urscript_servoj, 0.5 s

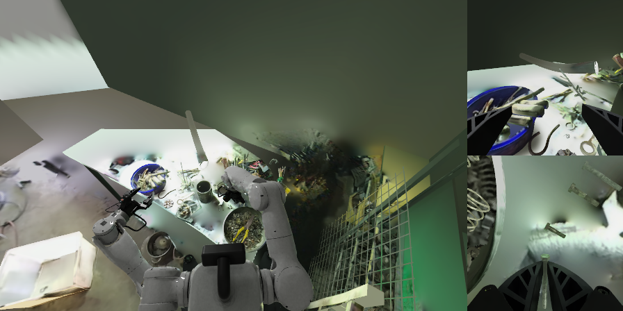R joints 20 -97 -69 -65 60 -8 56, 473 -60 36, -8 -7 -99, 75 65 -11, 4. L joints 83 -70 -138 -104 8 39 -76, 463 426 212, 90 -33 -27, -34 -94 1, 90. Camera -84 -28 1147, 64 -2 -77, -4 -100 -1
servoj([0.3562, -1.6910, -1.1996, -1.1278, 1.0398, -0.1433, 0.9726]) # right
rq_move(242) # right
servoj([1.4524, -1.2252, -2.4011, -1.8215, 0.1379, 0.6807, -1.3228]) # left
rq_move(0) # left

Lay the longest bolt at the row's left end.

servoj([0.3758, -1.7277, -1.1862, -1.1572, 0.9712, -0.2207, 0.9455]) # right
rq_move(255) # right
